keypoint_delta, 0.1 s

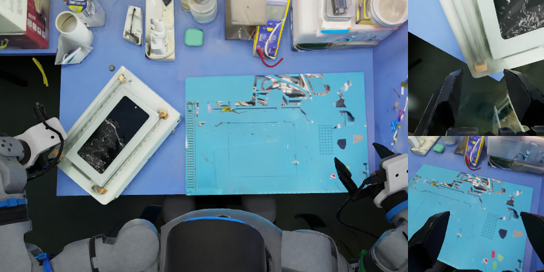R 283 652 14, -32 57 76, 94 7 35, 82. L -353 683 25, 8 99 7, 53 2 -85, 47. Camera 847, -4 100 8, 100 4 0

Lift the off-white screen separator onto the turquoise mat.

R500500500 L488503495505498503506502493
